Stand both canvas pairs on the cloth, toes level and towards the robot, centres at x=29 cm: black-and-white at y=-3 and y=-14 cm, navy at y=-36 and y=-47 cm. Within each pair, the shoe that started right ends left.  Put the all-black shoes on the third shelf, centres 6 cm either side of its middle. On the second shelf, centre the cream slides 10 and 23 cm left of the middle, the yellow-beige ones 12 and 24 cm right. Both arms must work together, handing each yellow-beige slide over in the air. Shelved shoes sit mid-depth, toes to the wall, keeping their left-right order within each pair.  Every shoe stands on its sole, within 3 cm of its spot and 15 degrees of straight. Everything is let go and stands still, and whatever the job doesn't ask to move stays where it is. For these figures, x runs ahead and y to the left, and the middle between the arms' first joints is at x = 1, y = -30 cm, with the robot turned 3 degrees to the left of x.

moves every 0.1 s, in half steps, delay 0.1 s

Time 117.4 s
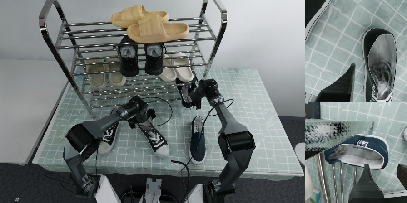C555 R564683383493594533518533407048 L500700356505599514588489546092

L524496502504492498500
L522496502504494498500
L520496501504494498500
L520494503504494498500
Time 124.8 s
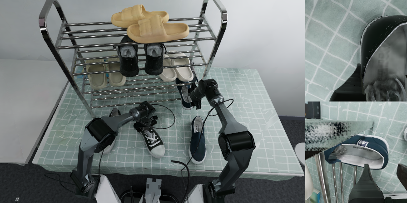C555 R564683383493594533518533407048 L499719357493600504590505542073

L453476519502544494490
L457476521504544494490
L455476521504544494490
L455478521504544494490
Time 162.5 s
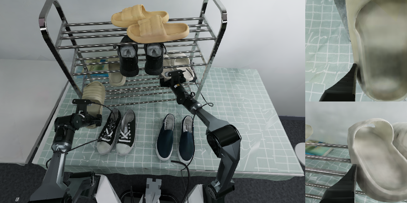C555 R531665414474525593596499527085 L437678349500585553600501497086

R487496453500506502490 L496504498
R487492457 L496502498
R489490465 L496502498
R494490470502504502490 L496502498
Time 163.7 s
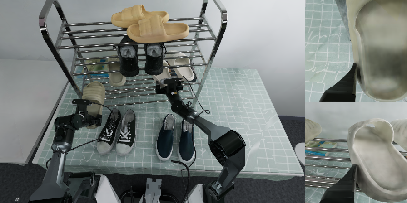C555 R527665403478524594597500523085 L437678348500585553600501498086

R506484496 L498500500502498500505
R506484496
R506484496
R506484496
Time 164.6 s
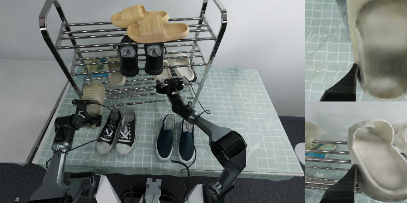C555 R527663402478523595597500522085 L437678348500585552600501499085

hold
hold
R485498493500502500490
R473498486500506498490
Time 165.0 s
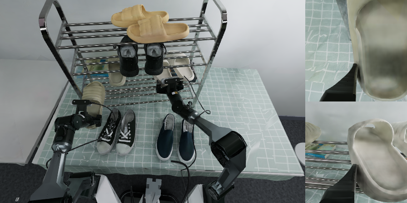C555 R527663402479523595598500522085 L437678348500585552600501499085

R454498477500510498490
R442496474502514498490
R432498477502516498490
R435502483500516498490
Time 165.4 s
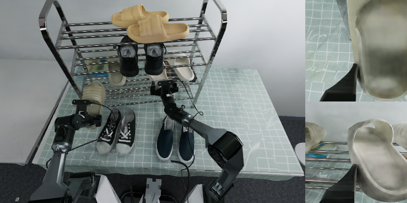C555 R518662397485522596599499516085 L437678348500585552600501499085

R451504489498512498490
R460506495498510498490
R462506497500508498490
R464506501500506498490
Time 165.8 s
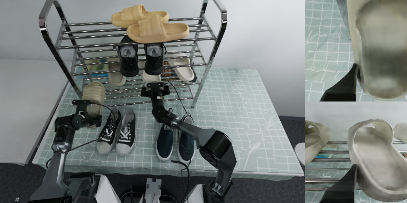C555 R510662395492523597600498509085 L437678348500585552600500499085

R468506500500504498490
R470506500500502498490
R478504502
R482508503498500500490
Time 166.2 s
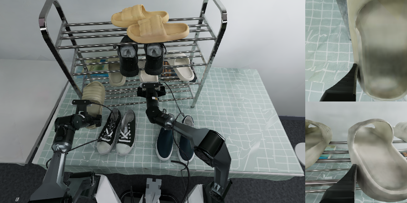C555 R507662395495523597600497506085 L437678348500585552600500499085

R482512505498500500490
R482516507498500498490
R480518507498500498490
R484512505
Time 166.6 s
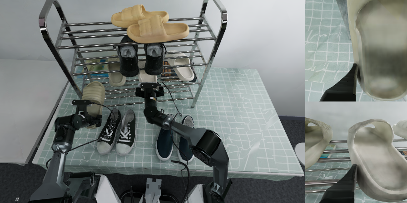C555 R505664395497524597600497504085 L437678348500585552600500499085

R488508503
R490504503
R490504505
R490504503
R490504503
R490504503
R490504503
R490504505
R490504503
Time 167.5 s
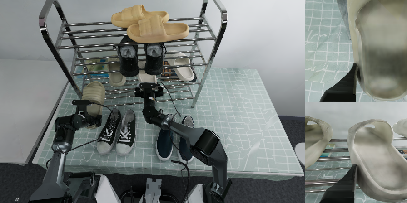C555 R505665395497525597600497504085 L437678348500585552600500499085

R492504503
R494504502
R494504500
R494504500
R494504500
R494504500
R494504500
R494504500
R494504500
R494504500
R494502500
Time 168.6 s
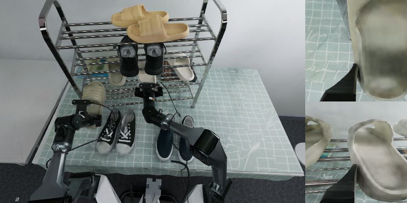C555 R504665396497524597600497504085 L437678348500585552600500499085

R496502500
R496502500
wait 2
R498502500498500500514 L500500500500500500490
R498502500498500500511
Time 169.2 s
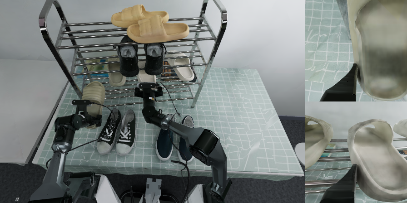C555 R504665396497524597600497504086 L437678348500585552600500499085

R498502500500500500509
R500504500
R500504500
R500504498
R500504498
R500504500
R504504474498494500500
R506502445498490500500
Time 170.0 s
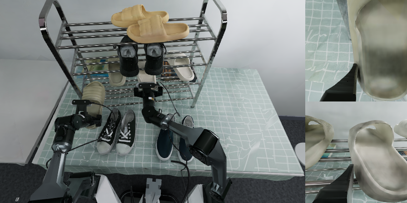C555 R504665395497524597600496505094 L437678348500585552600500499085

R509500423498488502500
R510494413498486504500
R509494425498488504500
R509496425497488514500 L510496497498498494490
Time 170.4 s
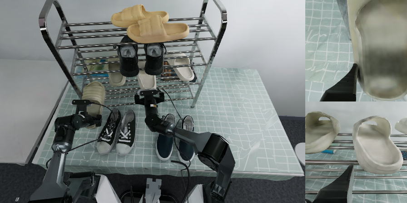C555 R505664382489525596599496513094 L437678348500585552600500499085

R506498419494488523500 L522490496497496486490
R505500423492490527500 L528488494497494484490
R500500422490490531500 L547480491494490474490
R500500418489490537500 L563474485492490467490
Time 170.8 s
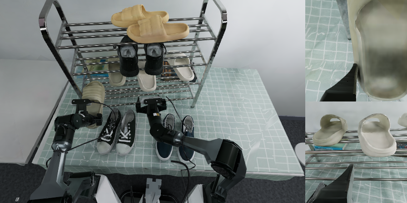C555 R505663369479526594598510519094 L439677348503585552600494504085

R502502438490492529500 L557478484492496473490
R502502438488492531489 L569474481492498471490
R503502430486490533489 L585468478492498467490
R504504444490492525494 L573472481494502472490
